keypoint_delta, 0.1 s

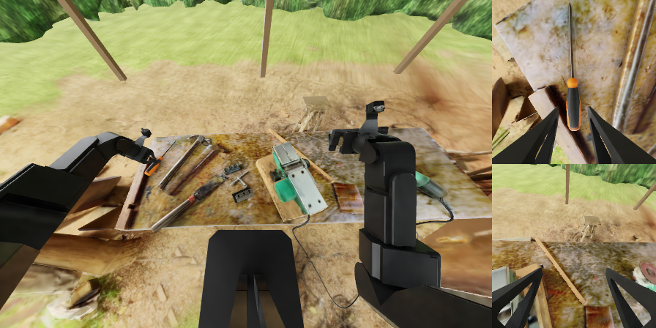R 331 349 315, 9 53 85, 99 -11 -3, 99. L -453 547 343, 8 98 19, 93 0 -37, 44. Base. Camera 610, 0 87 50, 100 0 0

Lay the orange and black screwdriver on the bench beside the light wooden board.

R500500500500500500500500500 L502502500505500498497500501 B500500500
